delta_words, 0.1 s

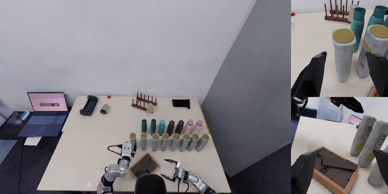R 126 859 257, -94 0 33, 32 -27 91, 75. L -76 812 377, 14 32 94, 99 0 -15, 52. Camera 1009, 1 72 69, 100 -2 0

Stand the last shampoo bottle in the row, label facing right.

R right 0 tipaway 0 open 1 L left 1 up 8 near 5 tipaway 3 open 1
